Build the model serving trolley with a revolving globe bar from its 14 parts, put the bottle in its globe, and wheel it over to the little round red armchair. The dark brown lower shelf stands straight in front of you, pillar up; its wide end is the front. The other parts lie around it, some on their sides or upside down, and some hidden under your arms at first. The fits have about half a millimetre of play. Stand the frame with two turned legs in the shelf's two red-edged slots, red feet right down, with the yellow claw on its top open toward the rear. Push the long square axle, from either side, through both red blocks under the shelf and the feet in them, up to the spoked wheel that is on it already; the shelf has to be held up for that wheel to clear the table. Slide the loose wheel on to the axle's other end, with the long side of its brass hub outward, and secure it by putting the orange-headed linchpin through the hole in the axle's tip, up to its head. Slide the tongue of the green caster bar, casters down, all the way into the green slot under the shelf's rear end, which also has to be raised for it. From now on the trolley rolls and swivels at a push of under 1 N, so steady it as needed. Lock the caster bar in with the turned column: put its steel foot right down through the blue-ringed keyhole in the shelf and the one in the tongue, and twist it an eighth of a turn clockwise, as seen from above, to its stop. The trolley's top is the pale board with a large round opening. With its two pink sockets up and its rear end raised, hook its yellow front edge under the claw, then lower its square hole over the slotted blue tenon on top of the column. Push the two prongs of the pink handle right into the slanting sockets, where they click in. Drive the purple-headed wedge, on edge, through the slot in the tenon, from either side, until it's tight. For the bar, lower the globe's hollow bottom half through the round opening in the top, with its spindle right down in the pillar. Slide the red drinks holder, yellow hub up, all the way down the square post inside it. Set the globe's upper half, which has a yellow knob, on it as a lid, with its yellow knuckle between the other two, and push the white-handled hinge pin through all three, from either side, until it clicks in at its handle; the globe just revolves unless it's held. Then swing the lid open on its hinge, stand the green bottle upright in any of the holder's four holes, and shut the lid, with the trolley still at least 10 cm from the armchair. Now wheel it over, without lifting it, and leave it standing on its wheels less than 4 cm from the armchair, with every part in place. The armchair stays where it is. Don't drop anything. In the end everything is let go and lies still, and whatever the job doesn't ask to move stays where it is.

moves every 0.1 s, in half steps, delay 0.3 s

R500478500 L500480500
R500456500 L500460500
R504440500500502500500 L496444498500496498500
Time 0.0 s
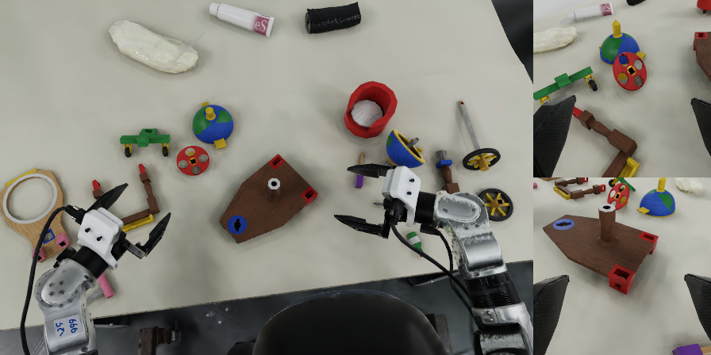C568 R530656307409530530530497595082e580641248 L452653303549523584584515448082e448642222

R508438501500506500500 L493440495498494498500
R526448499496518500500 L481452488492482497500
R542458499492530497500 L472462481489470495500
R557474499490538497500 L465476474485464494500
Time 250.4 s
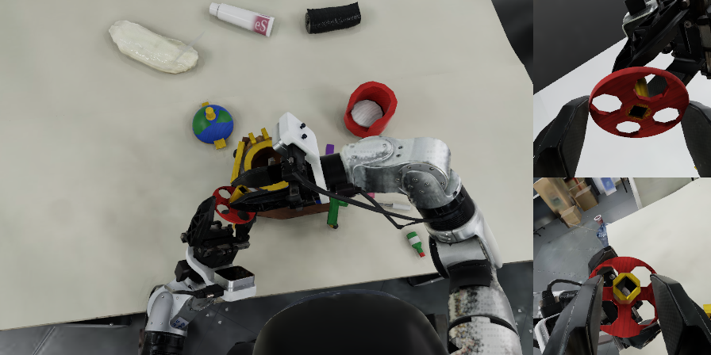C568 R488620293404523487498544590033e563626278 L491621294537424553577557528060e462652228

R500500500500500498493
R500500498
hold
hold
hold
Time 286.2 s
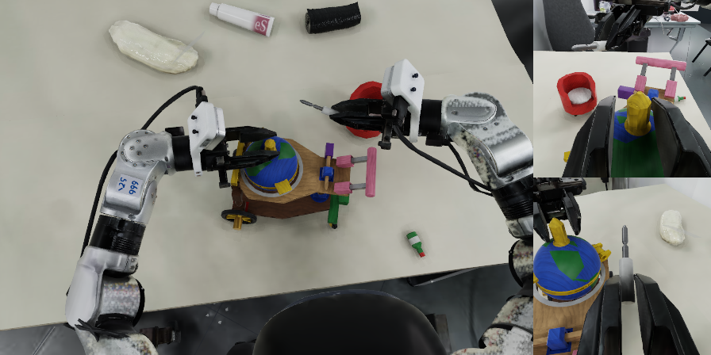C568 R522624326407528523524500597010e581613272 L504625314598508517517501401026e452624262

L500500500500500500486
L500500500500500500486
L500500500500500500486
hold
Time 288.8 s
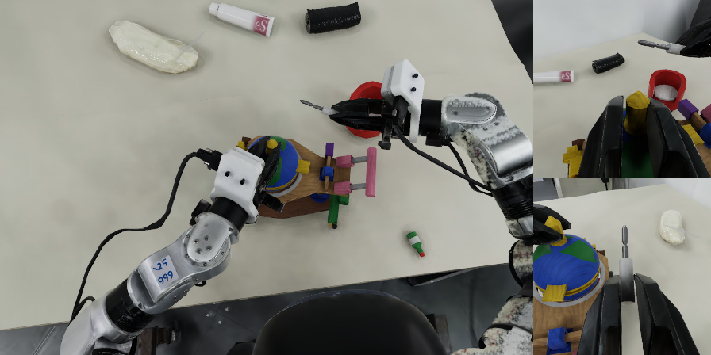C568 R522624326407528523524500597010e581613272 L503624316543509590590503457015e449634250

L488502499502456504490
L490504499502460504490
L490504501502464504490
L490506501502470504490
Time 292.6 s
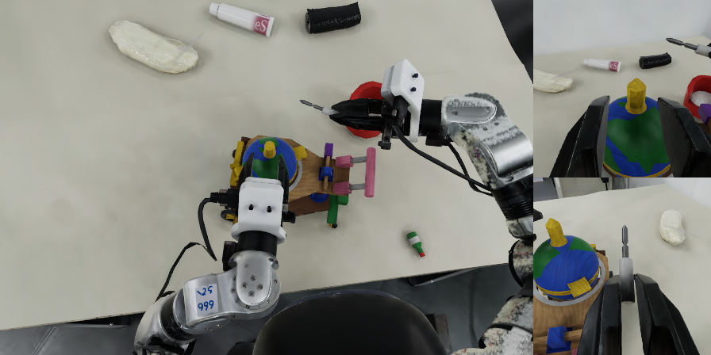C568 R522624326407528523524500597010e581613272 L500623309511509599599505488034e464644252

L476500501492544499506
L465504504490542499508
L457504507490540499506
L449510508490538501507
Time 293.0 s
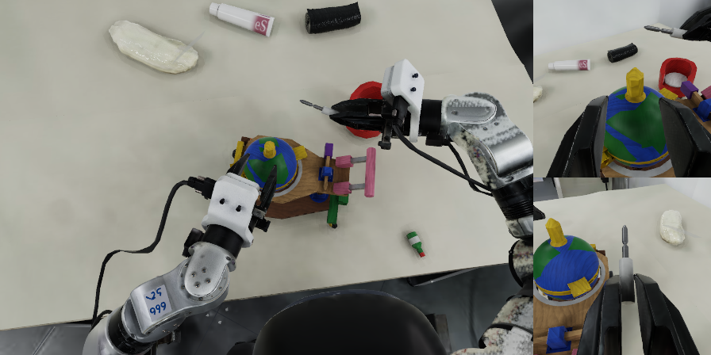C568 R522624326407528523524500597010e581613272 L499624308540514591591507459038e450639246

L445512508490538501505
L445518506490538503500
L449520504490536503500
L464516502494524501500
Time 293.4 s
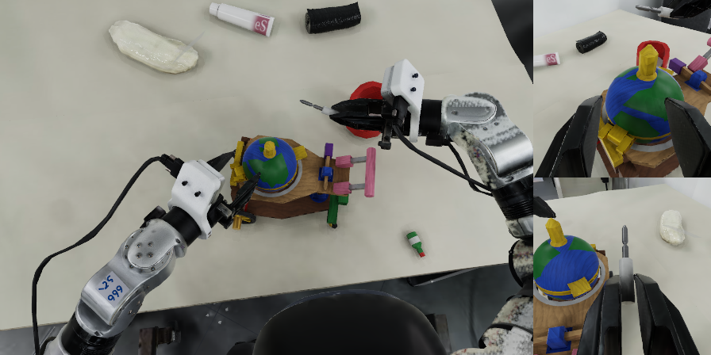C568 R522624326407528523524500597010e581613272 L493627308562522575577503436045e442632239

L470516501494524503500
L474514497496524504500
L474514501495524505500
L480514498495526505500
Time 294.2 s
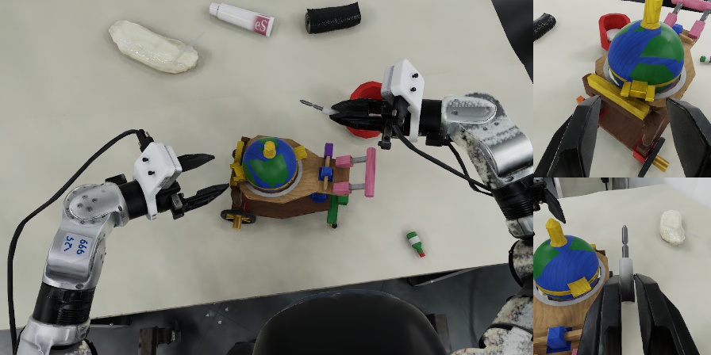C568 R522624326407528523524500597010e581613272 L484634308585530544546499411046e440626243

L502506502499522506500
L496506502500510504500
L494500501
L494494503
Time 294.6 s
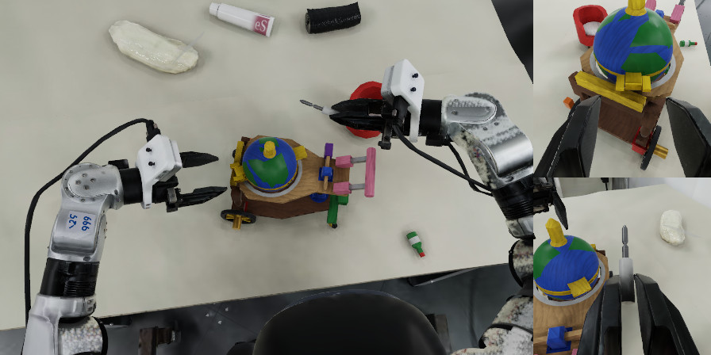C568 R522624326407528523524500597010e581613272 L484635307589534529532499405046e442625249

L494492503
L496492504
L496492502
L498492502
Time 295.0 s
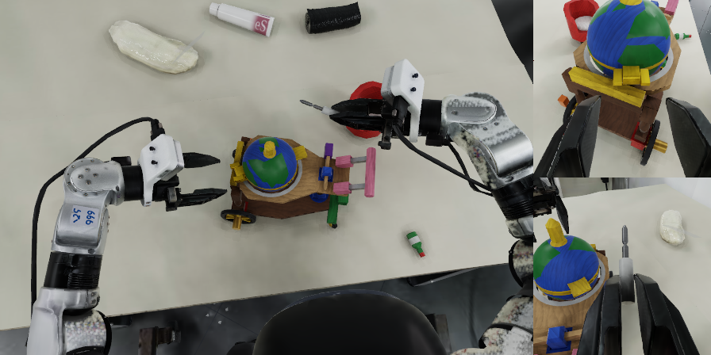C568 R522624326407528523524500597010e581613272 L484637307590536524527499404046e443625251

L498492502
L498496502
hold
hold
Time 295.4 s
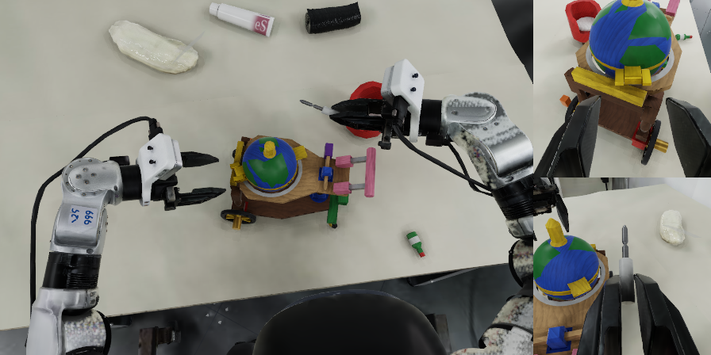C568 R522624326407528523524500597010e581613272 L484637307590536525527499404046e443625251

hold
hold
L508500501500500502500
L514502504
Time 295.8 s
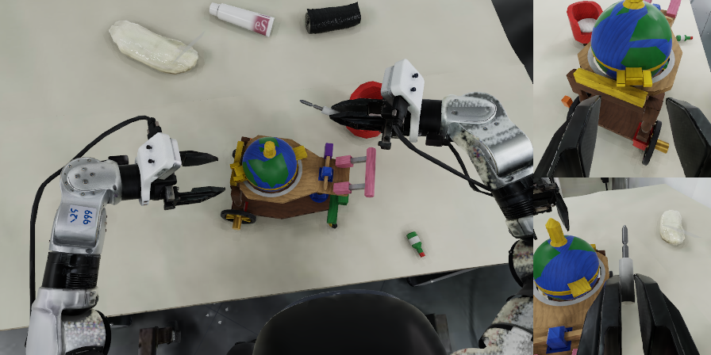C568 R522624326407528523524500597010e581613272 L483636308590535525527499404046e443624251

L518504504500500504500
L520508504497500506500
L516510502
L516512500
L516512502
L514510502
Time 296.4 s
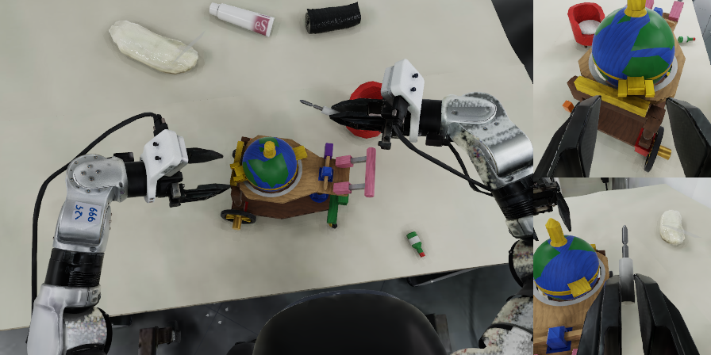C568 R522624326407528523524500597010e581613272 L486636308589536526528500404046e443624251

L508508501500500502495
L504506498500500502495
L504506498
L504508498
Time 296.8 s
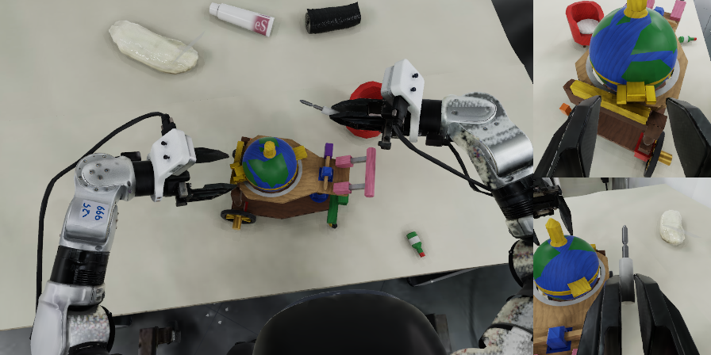C568 R522624326407528523524500597010e581613272 L487636309589537526528500404046e444625252

L502508498
L502508498
L502506498498502500492
L502502498498502500492
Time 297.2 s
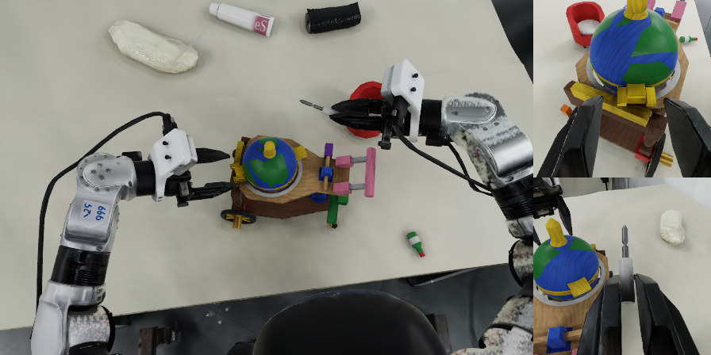C568 R522624326407528523524500597010e581613272 L488637309589537526528500404043e444625252

L500500500500500500495
hold
hold
hold
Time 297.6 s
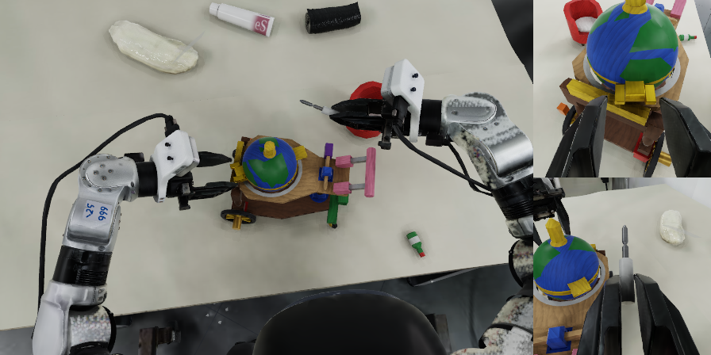C568 R522624326407528523524500597010e581613272 L488638309589538525528500404037e444625252

L500498500500500500464
L500498500500500500464
L500498500500500500473
L500498500500500500473
L500498500500500500473
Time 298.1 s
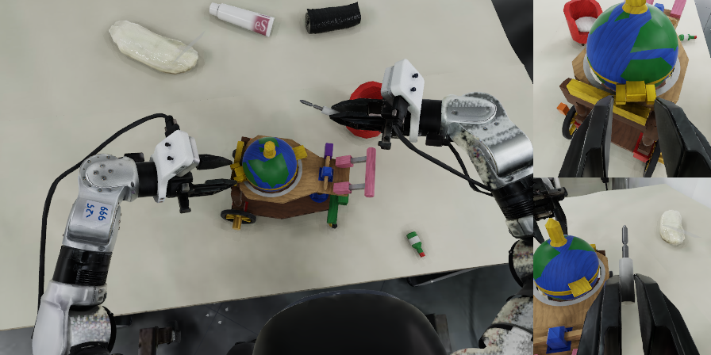C568 R522624326407528523524500597010e581613272 L488638309589538525528500404028e444625252

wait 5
R502500480500504496492 L498500498500494500490
R503500460501506494492 L498500496500488500490
R500496434501508492492 L497500492500478498490
R493492421503508492492 L497500488500472498490
R484494414503512490492 L497498488500470500490
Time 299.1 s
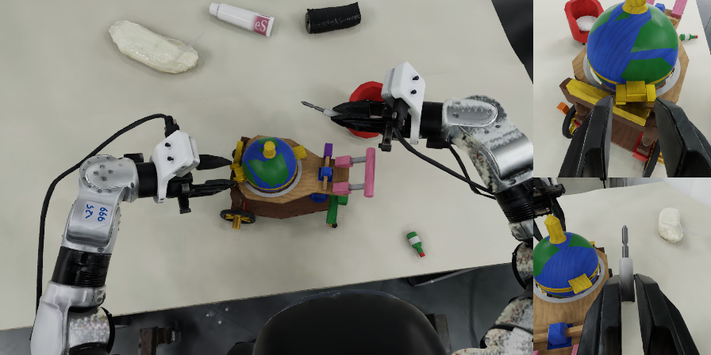C568 R523625325408530525526500596010e583612270 L488637309588538527529500404029e443625251

R476498415503512488492 L499498488500470500490
R476498429503510490492 L499498490500476500490
R471510436501512488492 L497498492500474498490
R465520438502516484492 L497500492500472498490
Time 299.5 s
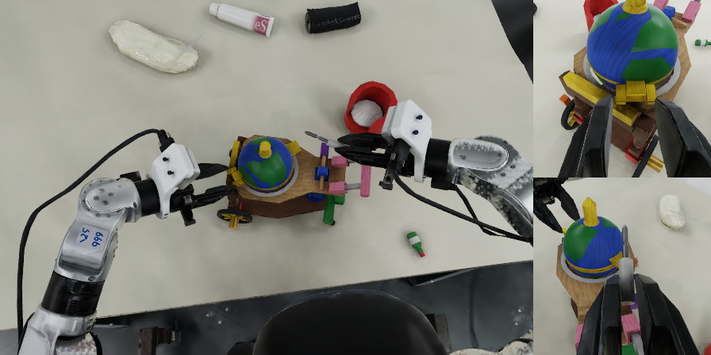C568 R523625312413536533534497594010e590608260 L487637307583538541545500410029e440626244

R468526446500514484492 L497498492500476498490
R467536458498512484492 L497498492500474500490
R467542474496512485492 L497498492500472500490
R473546477494508485492 L499498494500476500490
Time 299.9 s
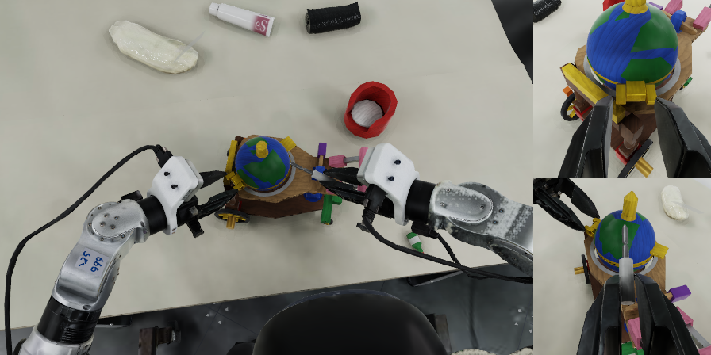C568 R517626300418542540540491591010e592605257 L487638305576537554558499419029e439627239

R481546488493508487492 L501498494500478500490
R485542494495508489492 L501500494500478498490
R485538494497506492492 L499500494500478498490
R490530497497504492492 L498498496500484498490
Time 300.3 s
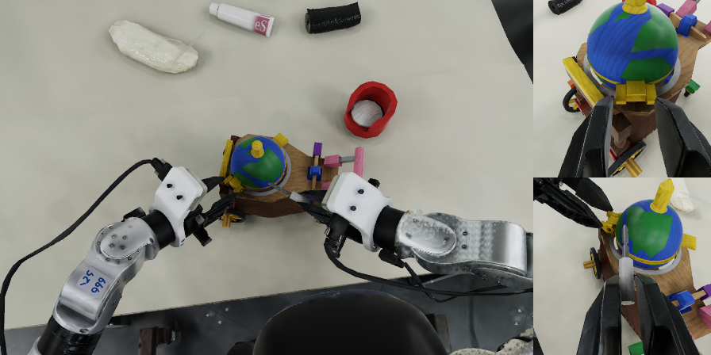C568 R511630295424547544544488589010e589608263 L487637303566538564570500428029e439628235

R492524497497502494492 L498500496500486500490
R492522499497502494492 L500500496500486498490
R492522499499504494492 L500500496500484498490
R492522501499504494492 L500500498500484498490
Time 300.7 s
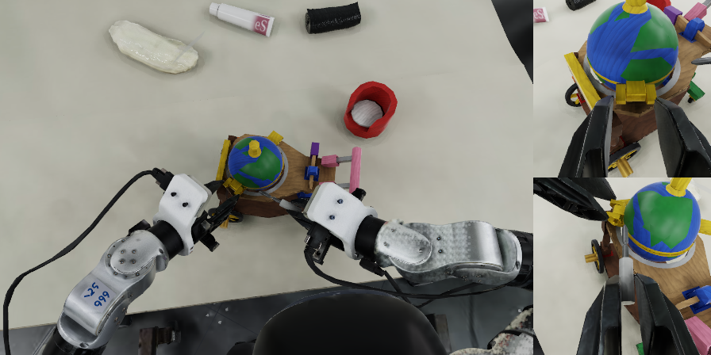C568 R507635294426550546546487588010e585612268 L487637302559538571577500436029e440630234

R494520501498504496492 L500502498500486498490
R498516502 L498502498500486498490
R502512502 L498500498502482498490
R502508502 L498502498500486500490
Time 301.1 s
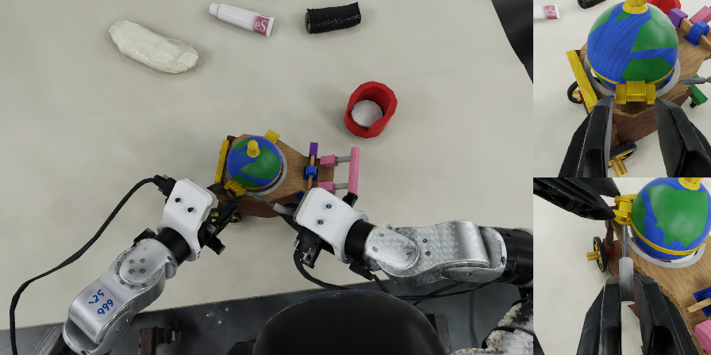C568 R505637293428551546546486588010e583613270 L488637302553538576582500443029e440632234

R502508502 L498502500500492500490
R502508502
R502508502
R502506502
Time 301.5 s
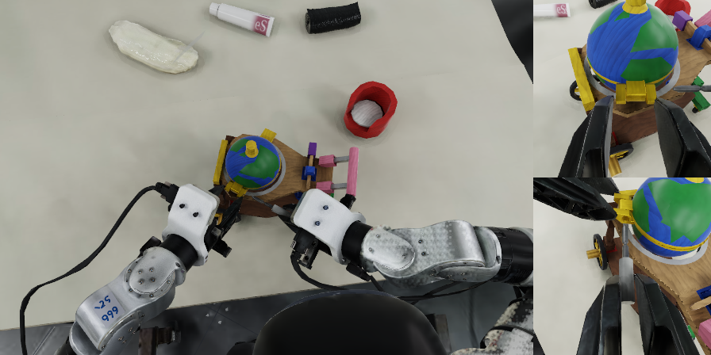C568 R505638293428552546547486587010e582614271 L488637301547538580586500449029e441634234

hold
hold
hold
hold
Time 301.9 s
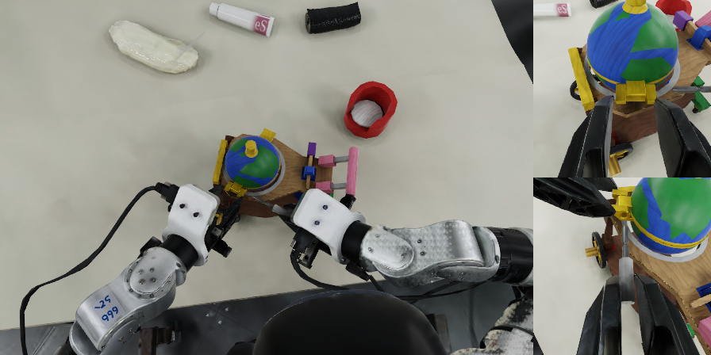C568 R505639293429553547547486587010e582614270 L488637301547538580586500449029e441634234

hold
hold
R494500501
R490502503500500498492
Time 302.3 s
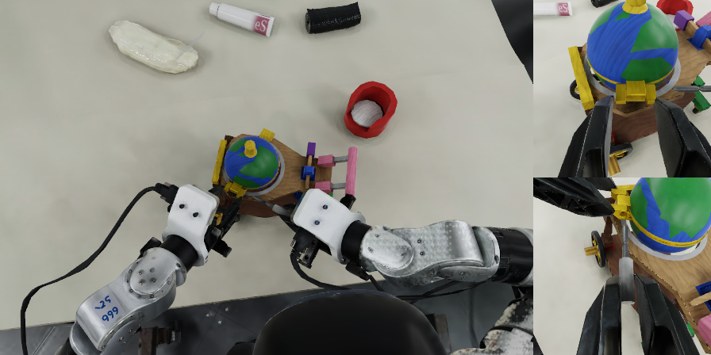C568 R505639294429553547547486587010e582614271 L488637301546538580587500450029e442634233

R489500505
R491500505
R493500505
R493500505
R496500504
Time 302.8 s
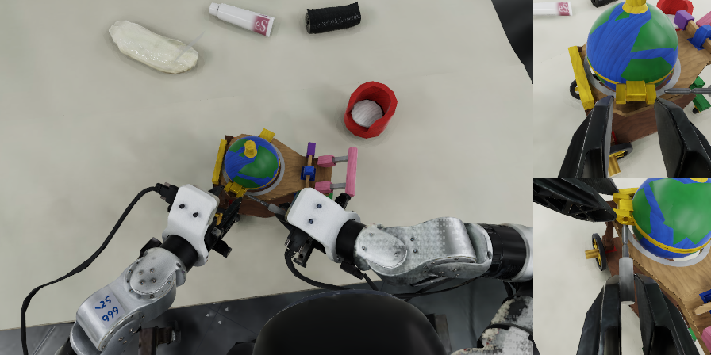C568 R504639294429553547547486587010e580615272 L488637301546538580587499450029e442634233

R496498504
R494498503
R491496505
R491498505
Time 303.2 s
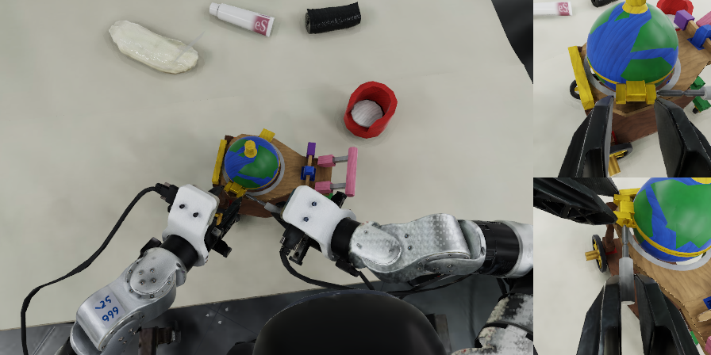C568 R502639295429553546547486587010e579615273 L488637301546538580587499450029e442634233

R491498505
R491498505
R491498505
R493498505
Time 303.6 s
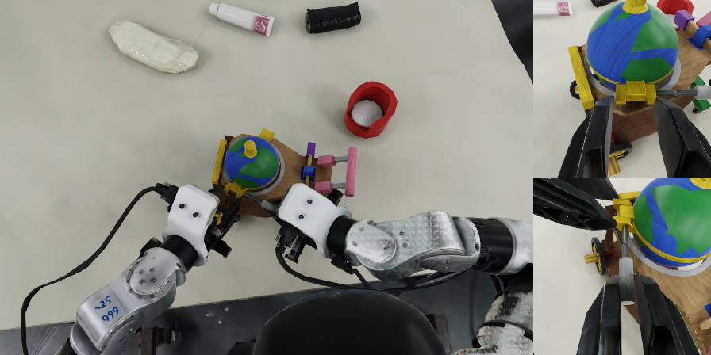C568 R501639295429553546547486587010e578616274 L488637301546538580587499450029e442634233

R493498505
R496498504
hold
hold
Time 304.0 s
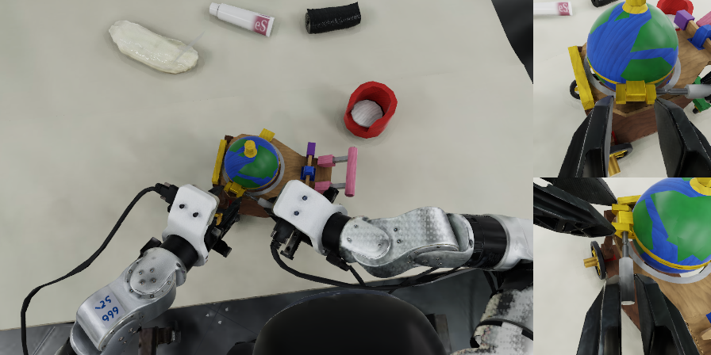C568 R500639296429553546547487587010e576616275 L488637301546538580587499450029e442634233

hold
R496498500
R494498501 L502498500
R492498503 L502500498
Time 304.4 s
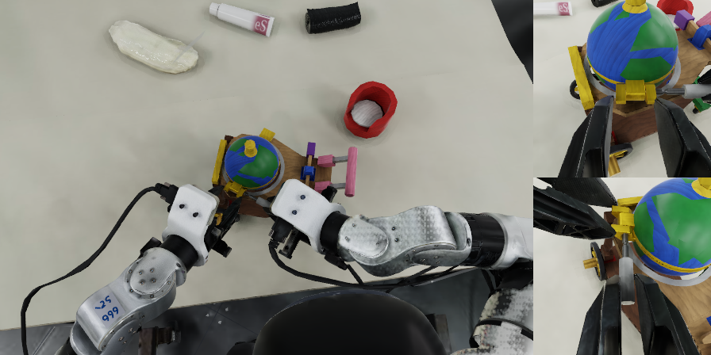C568 R499639297429553546547486587010e576616276 L488637301546538580587499450029e442634233

R491500505
R489500507 L502498498
R489498507
R489498507
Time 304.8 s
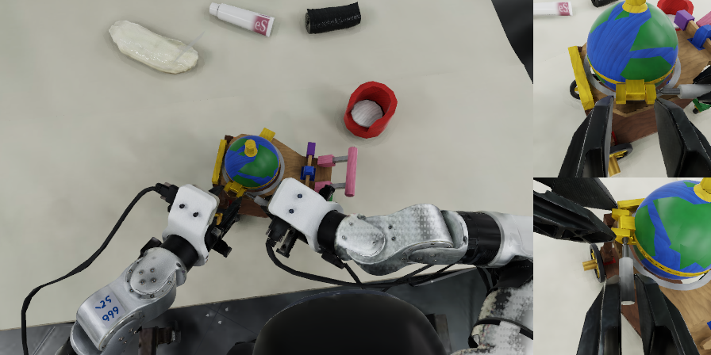C568 R498639297430554547547486587010e575616276 L488637301546538580587499450029e442634233

R489498507 L504498498
R489498507
R489498507 L504500498
R489500507 L504500498
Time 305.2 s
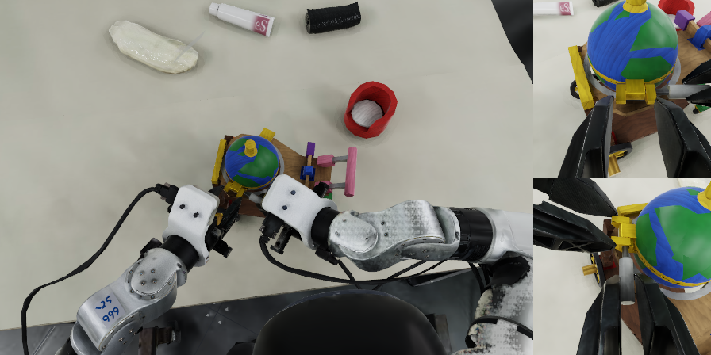C568 R496639298430554546547486587010e573616277 L488637301546538580587500451029e442634234

R489500507 L504500498
R491498507 L504500498
R491498505 L506500497
R491498505 L509500495e495492495
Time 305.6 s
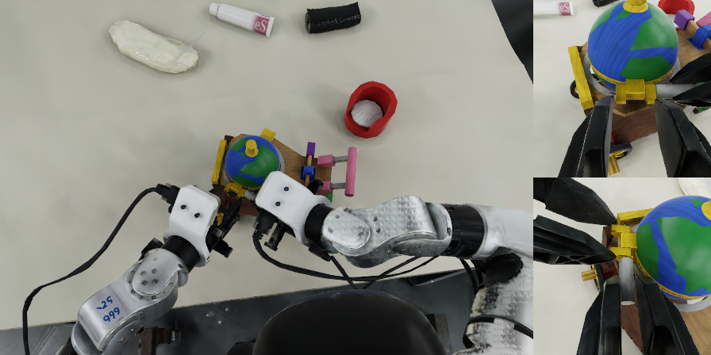C568 R495639299430554547547486587010e571616278 L488637301545538581587500451029e442634234

R491498505 L509500495e495492495
R496498504e492510501 L511500493500506496490
R496498502e494510499 L513500493498506496490
R498498502 L513500493498506496490
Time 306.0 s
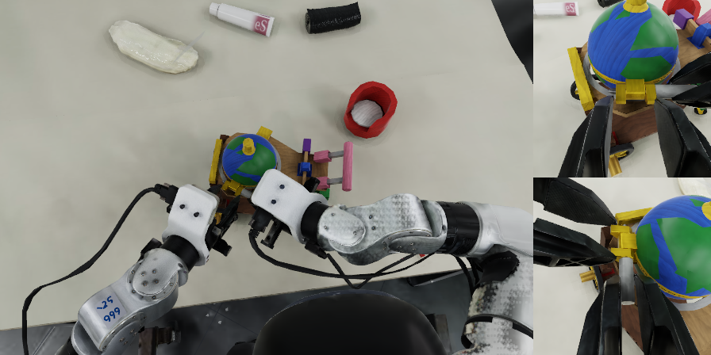C568 R494639300430554547547486587010e569616279 L487637302543538582588502453029e441634234

L513500491498506496490
R498498502 L513500491498506496490
R498498502 L513500491498506496490
R498498502 L515500492498508496490
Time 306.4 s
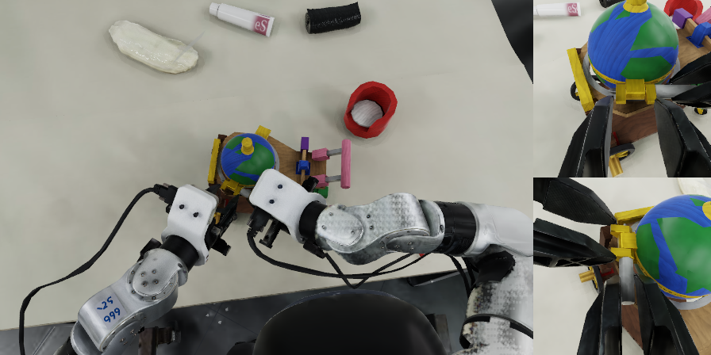C568 R493640300430554547547485587010e569617279 L487637302542538582588502453029e441633233

R498496502 L515500492498508496490
R502496500 L509500495498504498490
R504496496 L502500498500500500490
R503496494
R502496496
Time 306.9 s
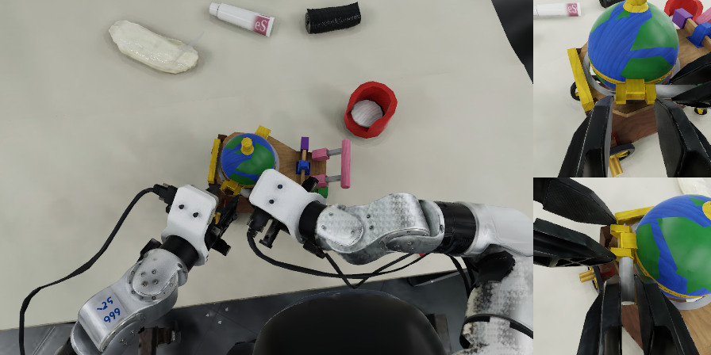C568 R493640300430554547547485587010e569617279 L487637302542538582589502453029e441633233

R502496498500500500518
R500496498500500500518
R500496500500500500513
R500494502
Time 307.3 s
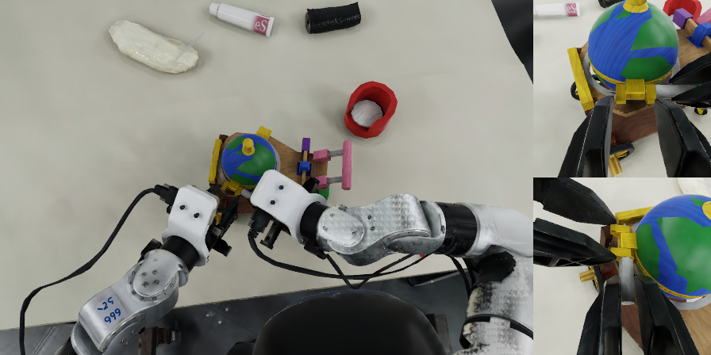C568 R494640300430554547547485587011e569617279 L487637302543538582588502453029e441633233

R500494502
R500496502
hold
R510476497
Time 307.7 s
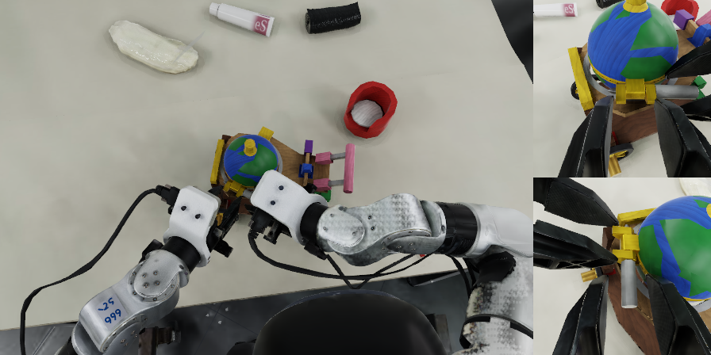C568 R494639299430554546547485587026e569617279 L488637301544538582588501452029e441633233

R519454492
R523448489496504516500
R524456487492508531500
R538456500493512540500 L496500502500506500490
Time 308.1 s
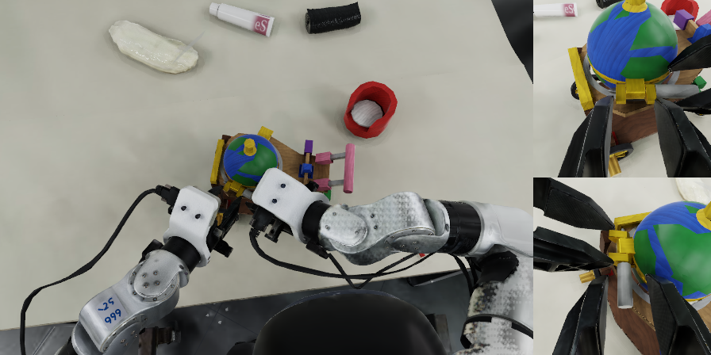C568 R495637300430554548547484587026e570616279 L488637301544538582588501452029e441633233

R551452510495510540500 L492500501500514500490
R545458513499508530500 L492500501500514500490
R547464513501504524506 L490500503500514500490
R557474515502504520506 L490500503500518500490
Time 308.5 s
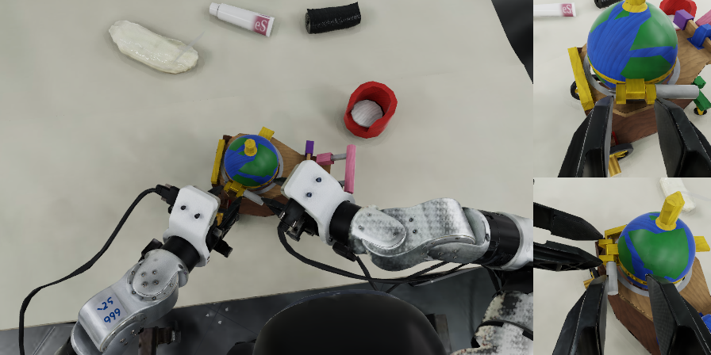C568 R502630299426545550555497584026e579615273 L488637301546538581587501450029e441633233

R574480523502508516500 L487500505500522502490
R547476515504502515500e528496451 L488500503500516502490
R547482513505502511500e522496450 L490500503500516500490
R561496513503504508500 L490500503500520500490
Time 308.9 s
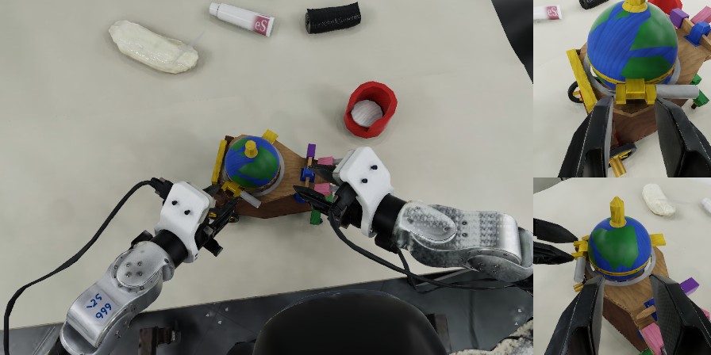C568 R513626302424536554560506580032e589614261 L487637301555537575581500441029e439631232

R581506515502508504500 L487500505500524500490
R555490514507504507500 L492502503500518502490
R551494508507504505500 L492502503500516502490
R560510501506506501500 L492500503500516502490
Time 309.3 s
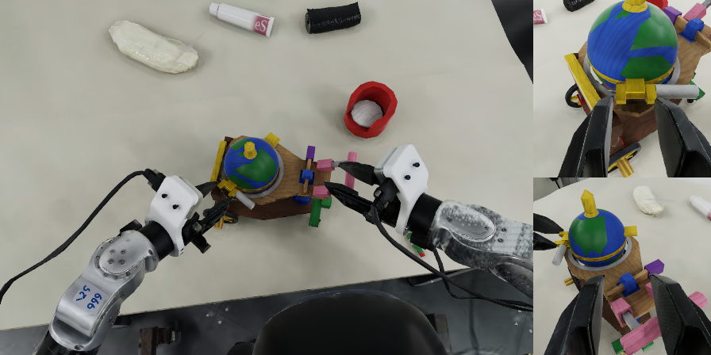C568 R523627303423533555561511578032e594612250 L485637302563537568573500432029e438628232

R577524499504508498500 L491500505500518500490
R552506502508504499500 L494502503500514500490
R551516498506506497500 L494502501500510500490
R554532488501506494500 L494500499500508500490
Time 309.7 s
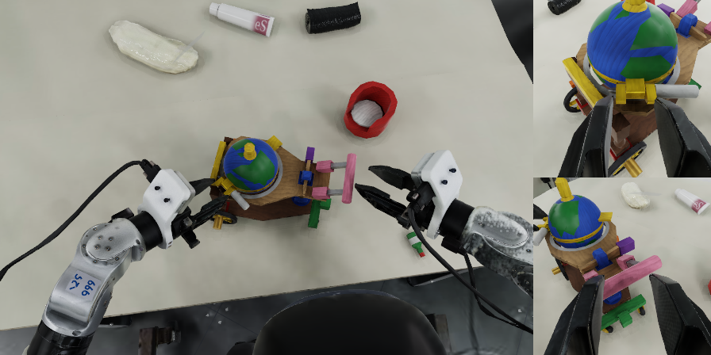C568 R534630303425532558564512576032e596611241 L484637303570538561565501424029e438627233

R567548482499508494500 L496500500500506502490
R548532487501506494500 L496500500
R544536483499506494500
R545546475497508494500
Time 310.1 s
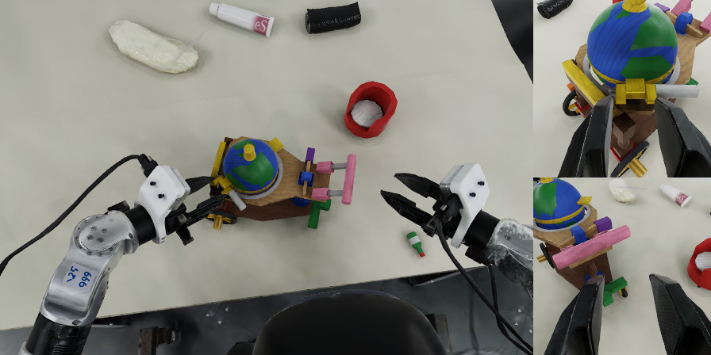C568 R544634302428532562567510574032e596614232 L483638303574537557561501420029e438626234

R556560468495510491500
R539542476497506494500
R533544474497508492500 L498500500498500500515
R536554466495510491500 L498500500498500500515
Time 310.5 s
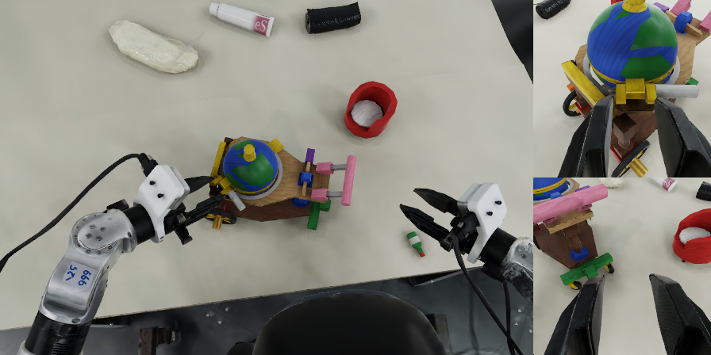C568 R553641299432534565571508570032e595617225 L483638303574537556560502420029e438626235

R541568456491512491500 L500500502500500500512
R528552465491508493500
R524554463491510493500
R525562457487514490500
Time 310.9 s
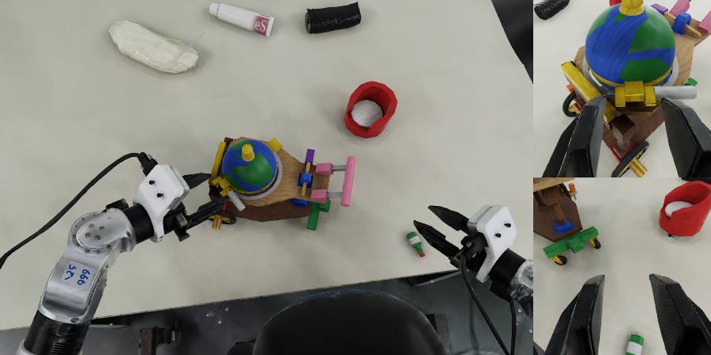C568 R559647295437537568575505566032e593619219 L483637303575537555559502419039e438626235

R530574447485520488500
R519554460489514493500
R515554461485520492500 L496482498
R515560455479528490500 L495460495498500502500
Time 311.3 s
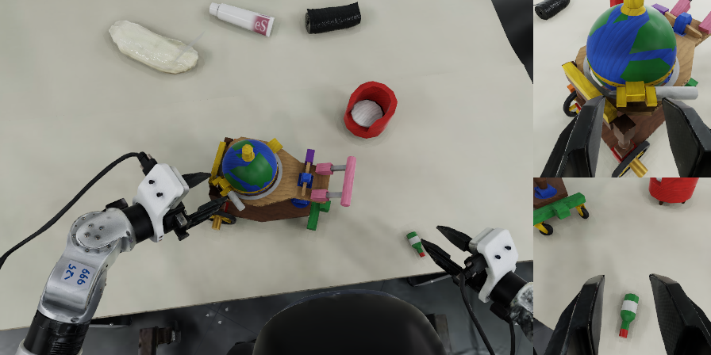C568 R564656290444543571580503560032e590620213 L483637303574537555559502419041e438626235

R507558460475532489500 L507448505496500504500
R497544473475532489500 L526450515495500505500
R492528483481518494500 L530464518489498509500
R490520481486508500500 L525480511483498510500
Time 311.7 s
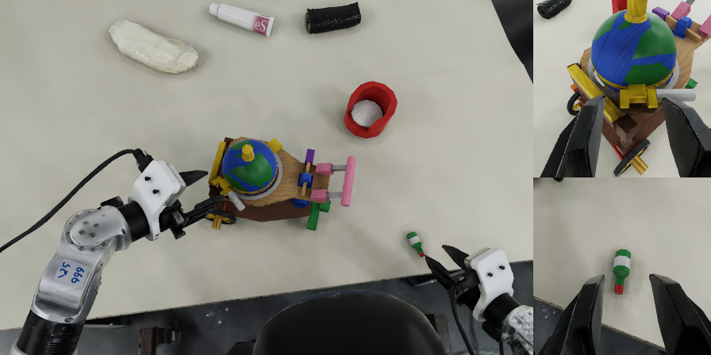C568 R569665285458551575588501548032e587620208 L482635303574539555560502420041e437624235

R492514483492502503500e493502491 L519488508483498510500
R490510483494500503500e493502491 L511494507485496508500
R492510485494500503500 L509498507487496507500
R492508485494498501500 L509500507487496507500
